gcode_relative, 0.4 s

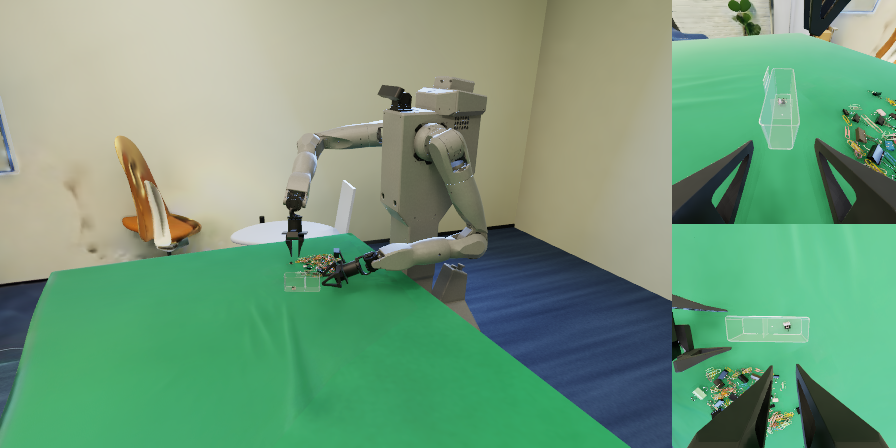R 597 83 143, 8 23 -97, 94 -35 -1, 27. L 495 160 48, 87 -32 -37, -34 -94 1, 73. Camera 1001 1703 879, -32 -88 -34, -94 34 0

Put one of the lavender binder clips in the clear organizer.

T1 G91 G1 X-4.1 Y-9.5 Z4.0 A0.0 B0.0 C0.0 S27.9
T2 G91 G1 X-9.8 Y4.2 Z4.2 A0.0 B0.0 C0.0 S74.7
